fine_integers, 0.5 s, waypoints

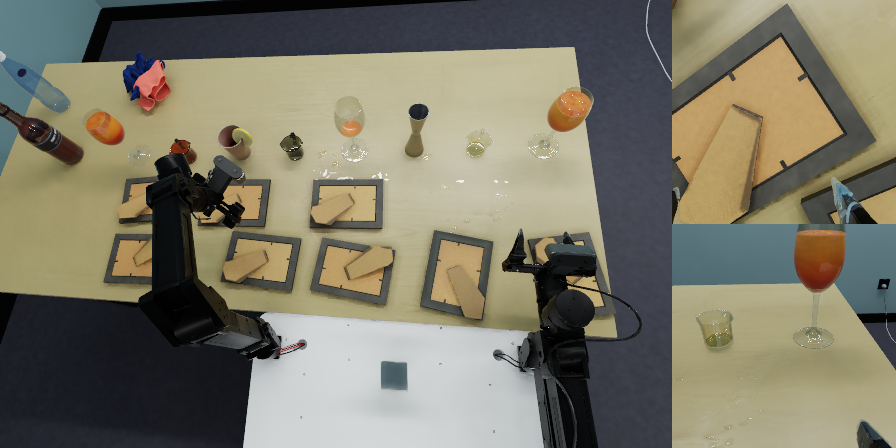R 245 -308 132, 100 -3 -9, -4 -99 -9, 88. L 337 418 110, 36 -5 -93, -55 -82 -17, 78. Camera -14 11 943, 33 14 -93, 5 -99 -13
24507,-30756,13159,-22888,1439,-20850,8780,33650,41832,10975,-28776,9285,-5533,7755

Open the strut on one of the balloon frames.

24507,-30759,13160,-22888,1441,-20852,8780,35331,45919,10206,-28357,12570,-348,7654
